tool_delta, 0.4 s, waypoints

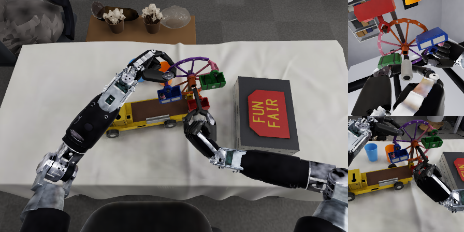R 67 610 297, -14 -25 96, -94 -26 -21, 9, tips 28 26 141, 16 57 138, 2 26 75, -14 30 76, -32 34 79. L 3 540 397, 95 27 16, -17 1 98, 5, tips -16 34 137, -5 64 133, 6 33 70, 22 35 69, 39 39 69. Camera 772, 0 91 42, 100 0 0

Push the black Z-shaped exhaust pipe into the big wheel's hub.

R502501503501498501491t500500500m500500500 L500500500500500500498
